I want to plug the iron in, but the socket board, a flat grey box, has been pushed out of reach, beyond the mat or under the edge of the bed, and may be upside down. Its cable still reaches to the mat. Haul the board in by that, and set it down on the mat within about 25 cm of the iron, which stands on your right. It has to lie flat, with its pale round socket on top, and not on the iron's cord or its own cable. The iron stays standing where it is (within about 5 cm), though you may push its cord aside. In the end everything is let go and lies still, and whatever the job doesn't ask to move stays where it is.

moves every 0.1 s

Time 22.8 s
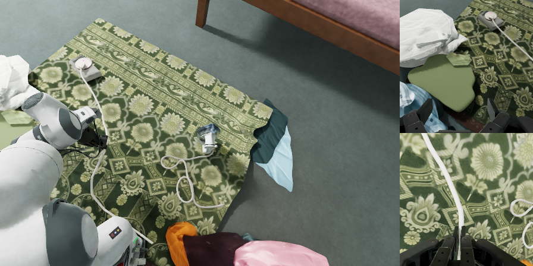C567 R426723318527596493596473501008e449593232 L319667305500587550600499503089e342624154

R501516473500501496493
R500517474499501496493
R501517474499501496493
R500518475499501496493
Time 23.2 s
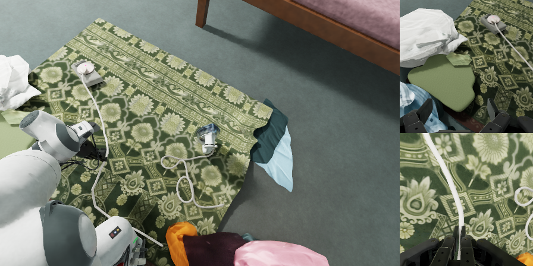C567 R426731306532594491595468502008e449593230 L319667305500587550600499503089e342624154

R500518474500501496493
R500518475499501496493
R500518475499501495493
R500519475499501495493
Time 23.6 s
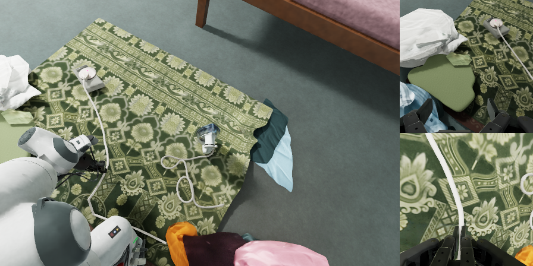C567 R425740293538592490592462502008e446593231 L319667305500587550600499503089e342624154

R500519474499501496493
R500519473499501496493
R501518474499501496493
R500511486500501497493
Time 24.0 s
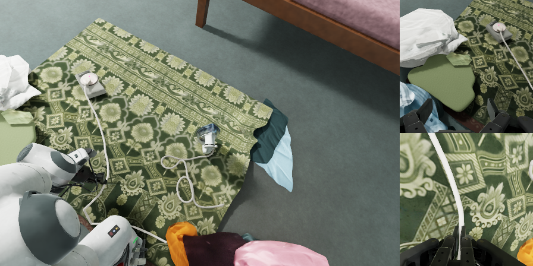C567 R425748282543590488590457502008e442594233 L319667305500587550600499503089e342624154

R500510488500501498493
R501509488500501497493
R500512483499500497493
R500508489
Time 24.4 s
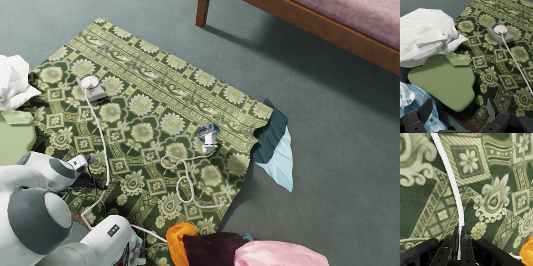C567 R425752277545588488589455503008e438594235 L319667305500587550600499503089e342624154

R501505493500501499493
R501505493
R500506492500501498493
R500505494
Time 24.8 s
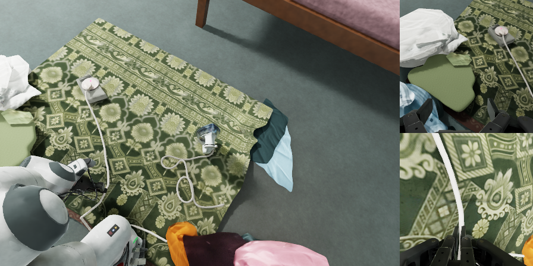C567 R425754274546588488589454503008e437595236 L319667305500587550600499503089e342624154

R500504495
R500503495499501498493
R501504493
R500503495
